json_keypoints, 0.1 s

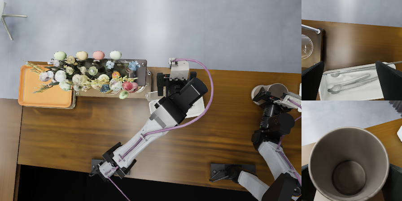R 382 -462 89, 88 -39 -28, -39 -92 3, 86. L 414 -20 217, 70 5 -71, 2 -100 -5, 87. Camera 307 -1 925, 5 11 -99, 0 -99 -11
{"right": {"points": [276.5, -415.5, 122.6, 403.1, -412.9, 88.0, 361.2, -510.7, 91.0]}, "left": {"points": [329.4, -26.3, 302.2, 414.9, -73.5, 214.4, 412.3, 32.9, 219.4]}}

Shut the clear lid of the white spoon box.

{"right": {"points": [262.5, -406.4, 121.9, 389.0, -397.1, 87.5, 351.2, -497.2, 87.9]}, "left": {"points": [329.4, -26.3, 302.2, 414.9, -73.7, 214.5, 412.3, 33.1, 219.5]}}
